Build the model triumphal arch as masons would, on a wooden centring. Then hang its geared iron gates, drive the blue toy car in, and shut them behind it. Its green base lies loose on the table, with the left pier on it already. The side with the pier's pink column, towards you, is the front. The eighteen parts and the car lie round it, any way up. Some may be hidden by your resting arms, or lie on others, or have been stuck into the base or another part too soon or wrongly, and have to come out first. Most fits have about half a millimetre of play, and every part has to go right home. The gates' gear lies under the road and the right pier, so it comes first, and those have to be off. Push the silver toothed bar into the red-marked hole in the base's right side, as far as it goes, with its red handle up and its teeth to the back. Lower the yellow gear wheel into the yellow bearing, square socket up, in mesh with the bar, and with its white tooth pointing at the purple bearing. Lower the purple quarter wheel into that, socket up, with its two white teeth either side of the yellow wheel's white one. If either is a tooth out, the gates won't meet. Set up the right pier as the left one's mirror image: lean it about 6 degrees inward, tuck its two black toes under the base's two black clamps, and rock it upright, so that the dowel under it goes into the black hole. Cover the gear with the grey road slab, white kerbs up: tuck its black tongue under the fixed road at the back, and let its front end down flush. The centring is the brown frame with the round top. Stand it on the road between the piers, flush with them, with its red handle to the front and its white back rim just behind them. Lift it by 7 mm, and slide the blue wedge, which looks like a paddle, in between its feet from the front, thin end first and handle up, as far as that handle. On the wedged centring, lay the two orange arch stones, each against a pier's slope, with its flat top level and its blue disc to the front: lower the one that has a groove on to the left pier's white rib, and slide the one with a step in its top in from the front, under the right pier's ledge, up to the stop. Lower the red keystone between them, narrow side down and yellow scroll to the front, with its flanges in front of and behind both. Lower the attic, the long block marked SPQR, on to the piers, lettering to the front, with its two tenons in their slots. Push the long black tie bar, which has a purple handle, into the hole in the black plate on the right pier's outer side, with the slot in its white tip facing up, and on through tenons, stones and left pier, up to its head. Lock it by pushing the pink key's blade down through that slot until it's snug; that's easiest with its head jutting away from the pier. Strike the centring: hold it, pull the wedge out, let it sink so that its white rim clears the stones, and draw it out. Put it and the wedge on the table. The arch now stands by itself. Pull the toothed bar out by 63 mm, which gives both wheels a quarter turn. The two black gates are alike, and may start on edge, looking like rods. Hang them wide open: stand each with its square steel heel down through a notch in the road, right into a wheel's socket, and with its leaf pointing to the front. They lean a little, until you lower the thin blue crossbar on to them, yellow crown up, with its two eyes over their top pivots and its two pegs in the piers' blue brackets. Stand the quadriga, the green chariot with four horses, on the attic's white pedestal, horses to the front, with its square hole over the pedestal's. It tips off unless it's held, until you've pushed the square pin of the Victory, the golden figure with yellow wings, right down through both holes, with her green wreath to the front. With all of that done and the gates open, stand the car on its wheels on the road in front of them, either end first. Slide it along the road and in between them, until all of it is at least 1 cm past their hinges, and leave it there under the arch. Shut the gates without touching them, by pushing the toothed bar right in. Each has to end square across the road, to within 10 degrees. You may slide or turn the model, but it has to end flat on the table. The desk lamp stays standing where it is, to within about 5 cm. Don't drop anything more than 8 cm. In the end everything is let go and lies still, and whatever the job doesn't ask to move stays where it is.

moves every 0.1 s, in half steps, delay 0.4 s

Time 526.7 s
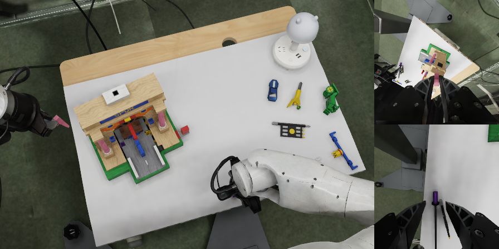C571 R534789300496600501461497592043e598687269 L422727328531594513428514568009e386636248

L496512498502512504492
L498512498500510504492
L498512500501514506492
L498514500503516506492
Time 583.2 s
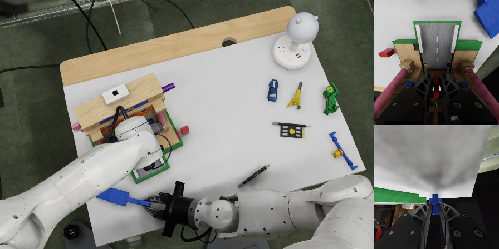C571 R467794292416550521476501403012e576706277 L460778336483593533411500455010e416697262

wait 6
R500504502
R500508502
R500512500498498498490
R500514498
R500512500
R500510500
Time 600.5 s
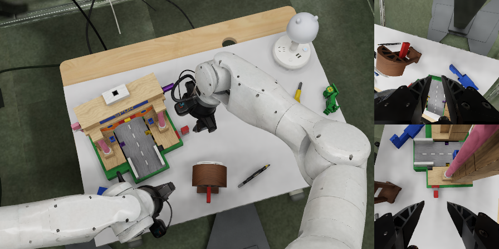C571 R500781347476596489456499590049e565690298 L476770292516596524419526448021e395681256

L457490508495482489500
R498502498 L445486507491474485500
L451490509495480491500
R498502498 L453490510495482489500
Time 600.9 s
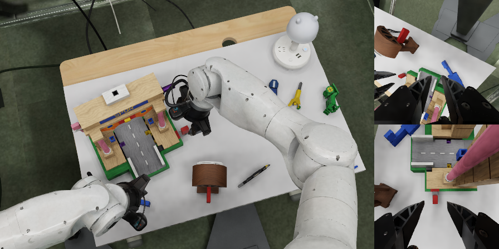C571 R497784346476597489455499589049e560693298 L465769293521596521430529435021e387678246

R498502498 L443486507492474483500
R498502498 L449490511495480491500
L451490507495480491500
L441488506491474485500
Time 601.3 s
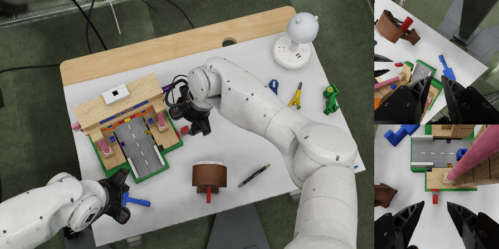C571 R497784346476597489455499589049e560693298 L457767294526595519443531424021e382675237

L449492509495480491500
L451490509495480489500
L443486507492474483500
L447492509495480491500
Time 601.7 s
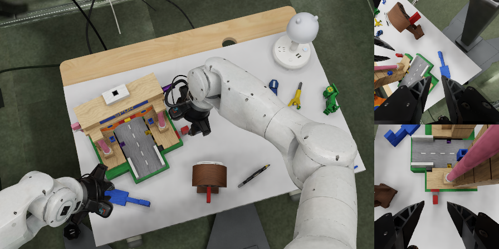C571 R497784346476597489455499589049e560693298 L447765295532593518459531414021e379672230

L451492509495480491500
L443486507491474485500
L449490509495480491500
L451490507495482491500
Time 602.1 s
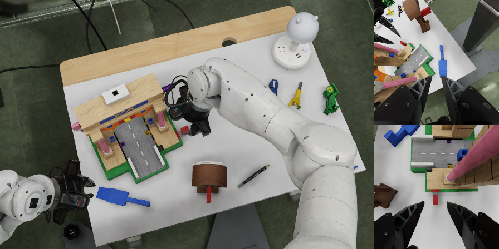C571 R497784346476597489455499589049e560693298 L436763296537591519476529407021e377668222

L441486506491474485500
L447492509495480491500
L449492509495482491500
L441486506491474485500
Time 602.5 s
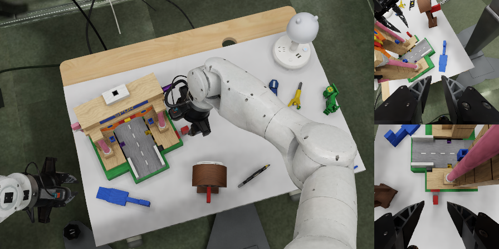C571 R497784346476597489455499589049e560693298 L428761297542589519492525404021e376666218

L449490507495480491500
L449490507495480491500
L441486508491474485500
L449490507495482491500
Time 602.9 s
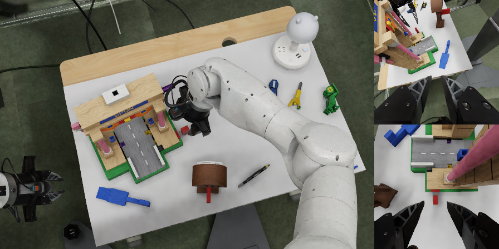C571 R497784346476597489455499589049e560693298 L418759298547586521509519402021e376665216

L455492506497484494500
L457488506495480489500
L449490507495480489500
L469494505497490494500
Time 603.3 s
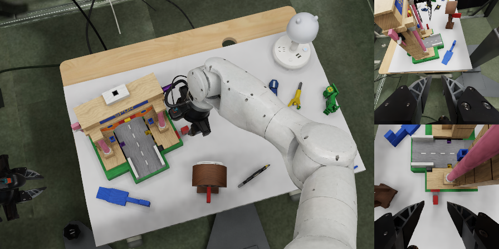C571 R497784346476597489455499589049e560693298 L406758299550583525527512404021e376664214

L476496504496492496500
L479494506498490496500
L475494506498490496500
L480494502498492496500
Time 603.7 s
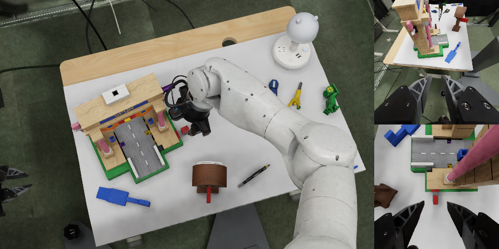C571 R497784346476597489455499589049e560693298 L399756299553580527538507408021e376664214

L484494502498494496500
L488494503498494498500
L487496505498494498500
L487496505
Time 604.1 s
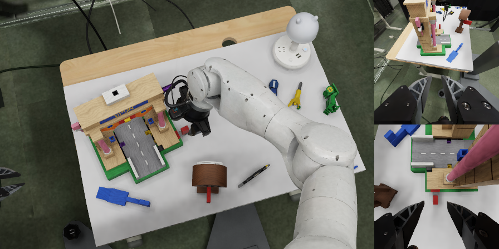C571 R497784346476597489455499589049e560693298 L395755300554579529544503410021e376664214

L487496505500496498500
L494494503
L498496502
hold
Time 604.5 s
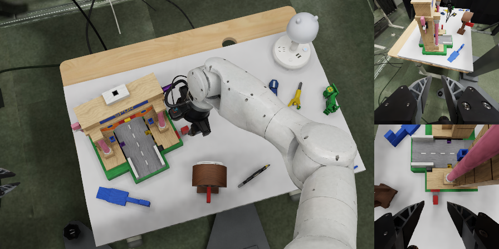C571 R497784346476597489455499589049e560693298 L392755300554579530548500412021e376664214

hold
hold
hold
hold
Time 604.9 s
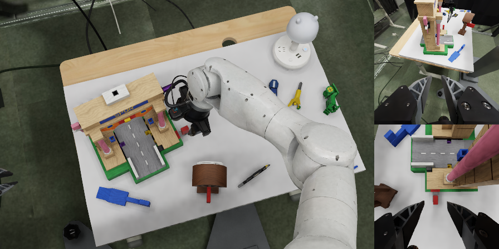C571 R497784346476597489455499589049e560693298 L391754300554578531549500413021e376664214

hold
R496512498500500500477
R494526495500500500477
R493532493498500500487
R492530495
R494520497
R494516495
R496514498
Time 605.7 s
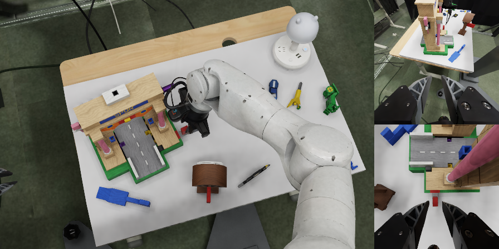C571 R496788345476596489455499589027e559694297 L391754300554578531549500413021e376664214

R496514498
R498512498
R498510498
R498510498
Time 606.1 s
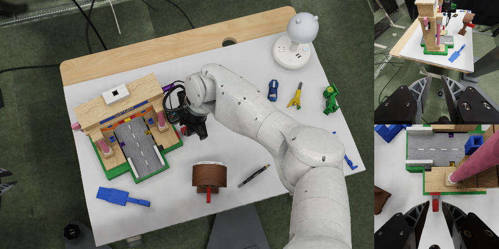C571 R495792345476596488455500589027e556696297 L391754300554578531549500413021e376664214

R498510500
R498510500
R498506500500498500473
R498502498500498500473
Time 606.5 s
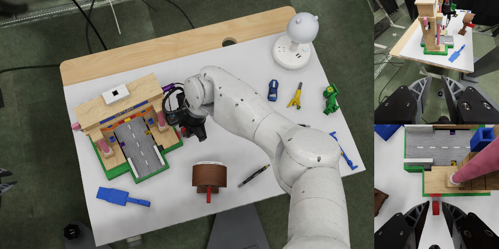C571 R495794344476596488455500589027e554697297 L391754300554578531549500413021e376664214

R500500500502500498486
R500500500502500498488
R500500500500500500488
R500500500500500500488
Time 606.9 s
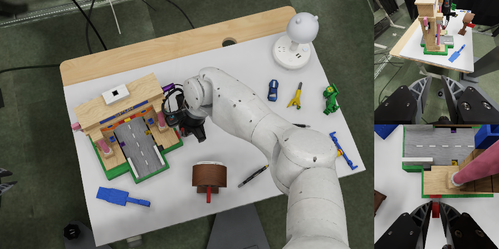C571 R494795344476596488455500589013e553697297 L391754300554578531549500413021e376664214

hold
hold
hold
hold
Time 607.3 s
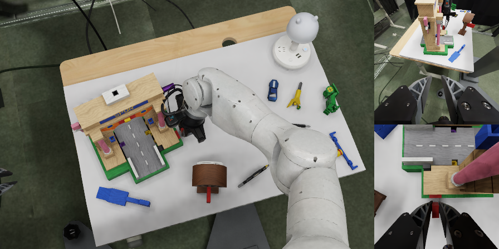C571 R494795344477597489455500589013e553697297 L391754300554578531549500413021e376664214

R510500505
R519500510
R527500513
R531500515
R533500517
R533500517
R533500517
R533500517
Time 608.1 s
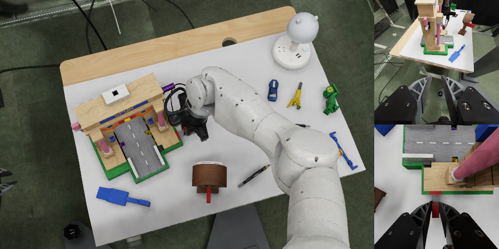C571 R497795345476596489454499589013e554697297 L391754300554578531549500413021e376664214

R533500515
R533500515
R535500517
R525500512
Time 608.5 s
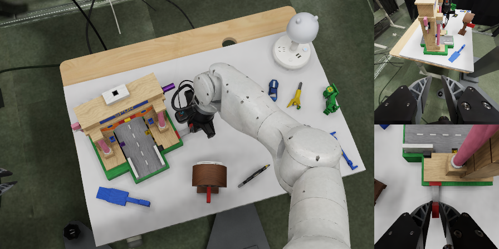C571 R501796348476596488454500589013e555696297 L391754300554578531549500413021e376664214

R521500510
R523500510
R525500512
R527500513
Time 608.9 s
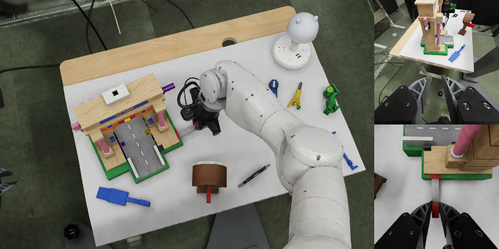C571 R505796349476596488454499589013e555696297 L391754300554578531549500413021e376664214

R525500512
R517500508
R515500507
R516500505
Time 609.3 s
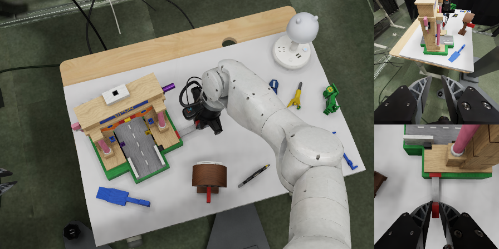C571 R506796350475596488454499589013e555695297 L391754300554578531549500413021e376664214

R514500505
R512500505
R508500503
R508500503
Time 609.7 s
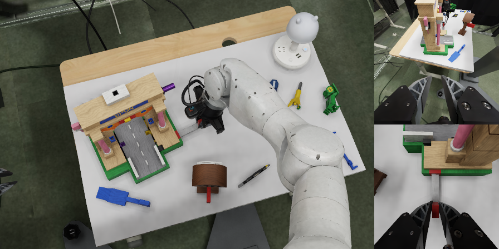C571 R507796351476596488454500589013e556695298 L391754300554578531549500413021e376664214

R508500503
R508500503
R508500503
R508500503
R506500503
R504500502
hold
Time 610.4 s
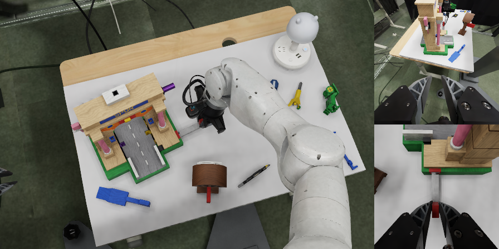C571 R508796351476596488455500589013e556695298 L391754300554578531549500413021e376664214

hold
hold
hold
R500500500500500500514
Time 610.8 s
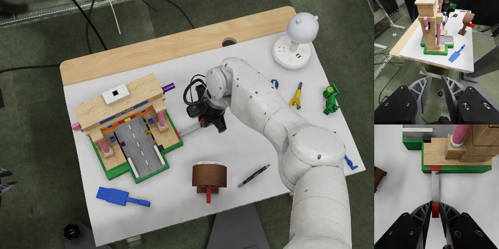C571 R509796351477597489455500589013e556695298 L391754300554578531549500413021e376664214

R500500500500500500513
R498500498500500502510
R496500498
R494500497
R492498499
R492498499
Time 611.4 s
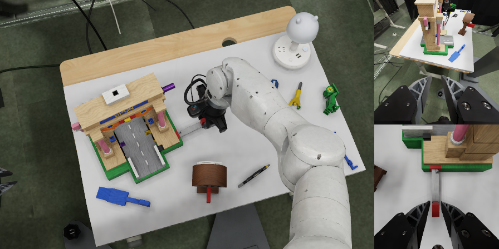C571 R509796352477597489455500589024e556695298 L391754300554578531549500413021e376664214

R492498497
R490498497
R490498497
R492498499
R492498499
R492498497
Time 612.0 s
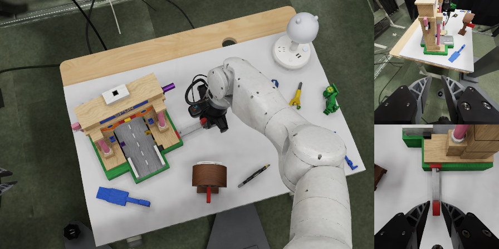C571 R510796352477597489455500589024e556695298 L391754300554578531549500413021e376664214

R490498497
R492498497
R492498499
R492498499
R492498497
R490498497
R492498499
R492498499
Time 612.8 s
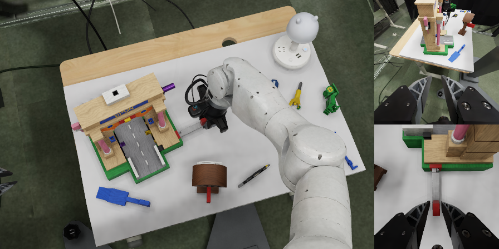C571 R510796352477597489455500589024e556695298 L391754300554578531549500413021e376664214

R492498497
R490498497
R490498497
R492498499
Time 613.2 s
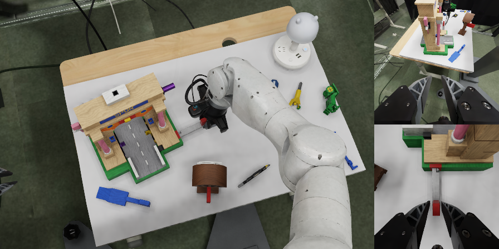C571 R510796352477597489455500589024e556695298 L391754300554578531549500413021e376664214

R492498499
R496482500
R498466502
R510446503498506500500
R518434504496512500500
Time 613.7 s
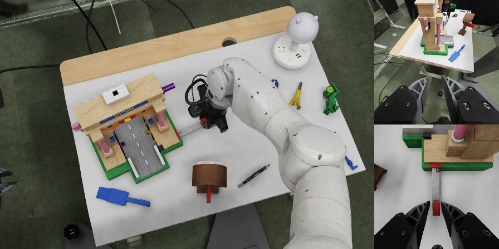C571 R510796352477597489455500589024e557695298 L391754300554578531549500413021e376664214

R520456498492522497500
R521482490488532495500
R514498479486534495505
R514500477486534495505
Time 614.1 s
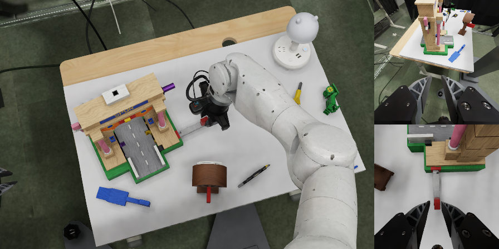C571 R511789351478597488458501591024e561693298 L391754300554578531549500413021e376664214

R514500477486534495506
R514500479486536495500
R514500479484536495500
R514500477484534495500
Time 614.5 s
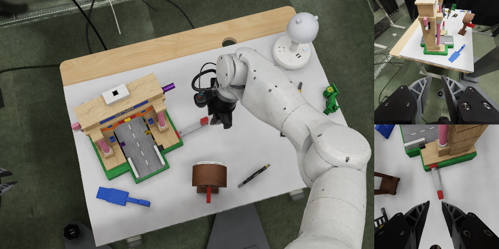C571 R516785350479597486480510598027e566691297 L391754300554578531549500413021e376664214

R514500479486534495500
R514500479486534495500
R514500479486534495506
R514500481486536495506
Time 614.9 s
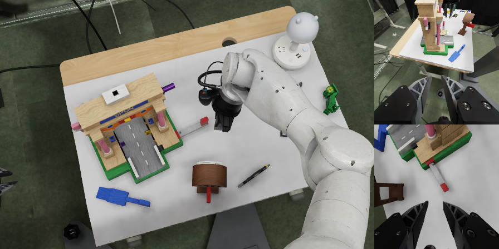C571 R520785346480596481511521597032e568692295 L391754300554578531549500413021e376664214

R514500481488536495506
R514500479488534495500
R516500477486534495500
R516502479487534493500
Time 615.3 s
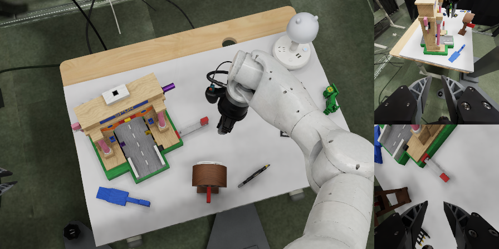C571 R523785343480595478533528590035e570693294 L391754300554578531549500413021e376664214

R514502479487536493500
R525492490487538491500e518410546
R532484499487546489506e514412542
R537486495485550487506e511422533
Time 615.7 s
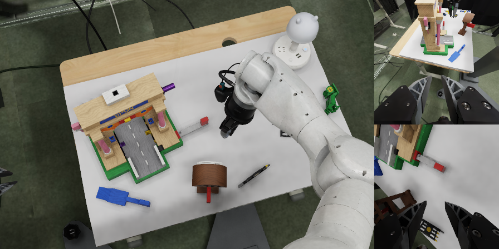C571 R527785339478594474556534575039e573693292 L391754300554578531549500413021e376664214

R537488493485550487506e510436525
R533488493485548487500e508450517
R527488492487544489500
R517490492489538493500
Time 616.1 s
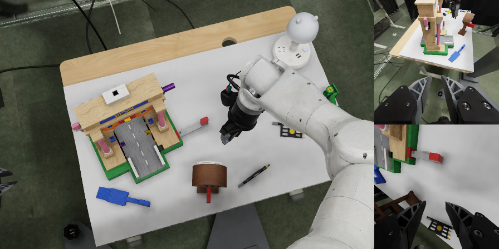C571 R529786334476592471572537559043e575683297 L391754300554578531549500413021e376664214

R513494487488536495500
R518498484489534493500
R518498482487534493500
R516500479486536495500e510484499
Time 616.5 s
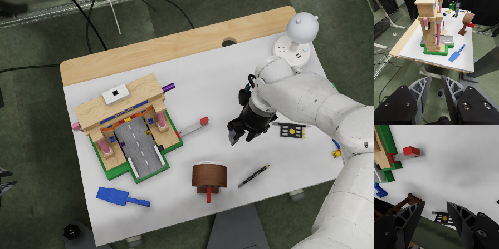C571 R535785332474591469589535528047e577675300 L391754300554578531549500413021e376664214

R518502480486536495500e510482499
R517496488489534493500
R513496489489536493500
R516498481487536493500
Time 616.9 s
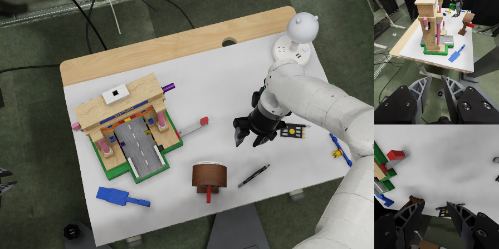C571 R538785329470590468595532501047e580673298 L391754300554578531549500413021e376664214

R518498482487536493500
R518498484487536493500
R518498484487536493500
R516498481487536493500
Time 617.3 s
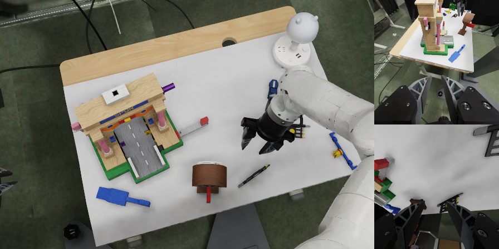C571 R542785326467589468593525473047e582671297 L391754300554578531549500413021e376664214

R523506466484540495500
R537516449479544492500e543584402
R537518445477546492500e533576407
R536520443475548490500e524564414
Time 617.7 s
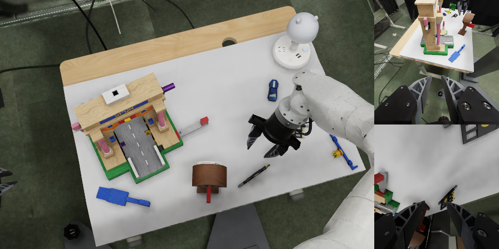C571 R545783325464588470585518451047e587673292 L391754300554578531549500413021e376664214

R523528444479534492500e512546439
R503532450486514499500
R489522471494506501500
R489512491498506502500
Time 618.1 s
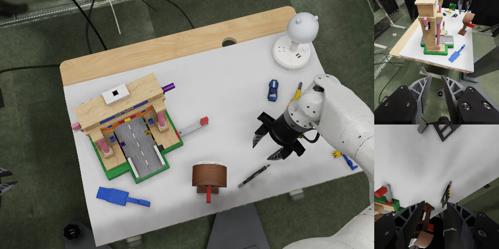C571 R550782323460588474566508425047e594685278 L391754300554578531549500413021e376664214

R491510491498506500500e492524483
R489510493498506500500e490528481
R486514483496504502500
R487512485
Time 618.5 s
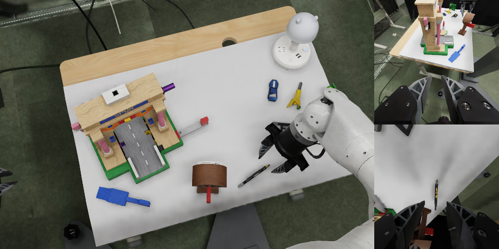C571 R551787317460587472561502420047e595690272 L391754300554578531549500413021e376664214

R492504495
R492500497e495512493
R492500499e495510493
R490502495
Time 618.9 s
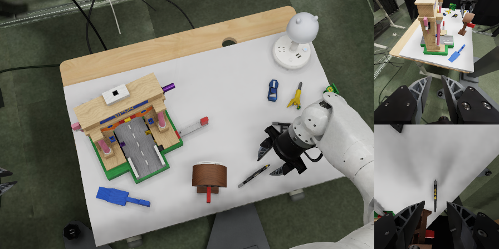C571 R550789316460587472558501419047e594693270 L391754300554578531549500413021e376664214

R492500495
R492500497
R492500497
R492498499
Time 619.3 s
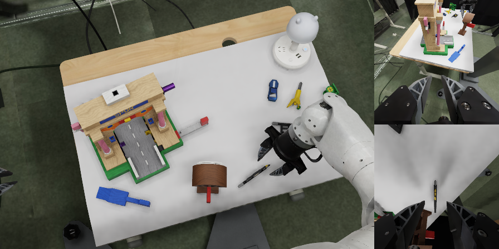C571 R550789316460587472558501418047e594694269 L391754300554578531549500413021e376664214

R492498499
R492498499
R492498497
R492498497
R496500500
hold
R496500500
R494498499
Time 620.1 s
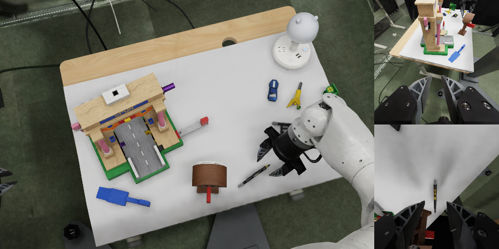C571 R550789316459587472558501418047e594694269 L391754300554578531549500413021e376664214

R494498499
R490508495498502502472
R485518493498502504472
R481526490498502504483
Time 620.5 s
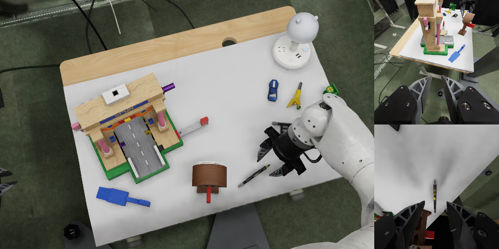C571 R550790316459587472558501418047e594695269 L391754300554578531549500413021e376664214

R481524492e479530490
R486514495e483528488
R485514489
R489516489
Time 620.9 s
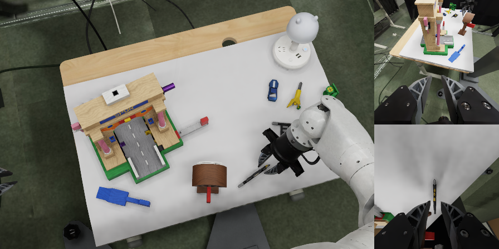C571 R549792314458586472557501418021e592696269 L391754300554578531549500413021e376664214

R489514493
R490512495
R492508497e489516493
R492508497e487518493
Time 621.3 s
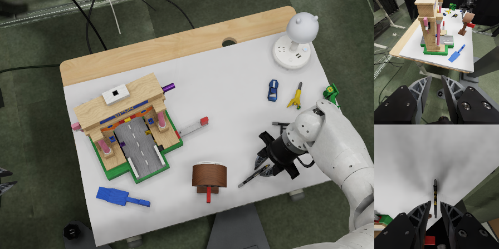C571 R547795314458586472557501418020e590700267 L391754300554578531549500413021e376664214

R489512493
R491514491
R494506495
R496502498500500502480
